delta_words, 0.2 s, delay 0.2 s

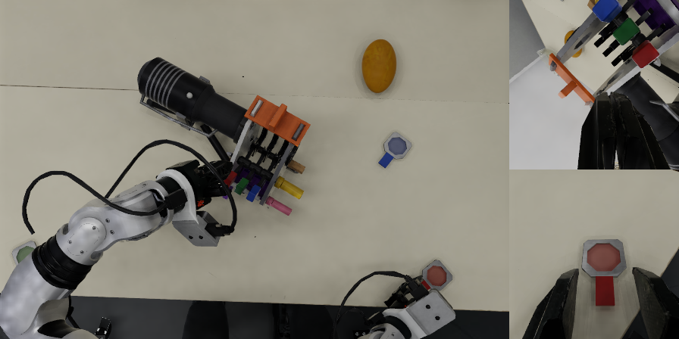R 295 801 -7, 68 50 54, 62 0 -78, 38. L -42 641 169, 59 63 51, -75 66 6, 0. Camera 840, 0 97 25, 100 0 0

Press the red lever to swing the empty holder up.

R right 0 open 1 L up 3 tipaway 12 cw 6 tipleft 15
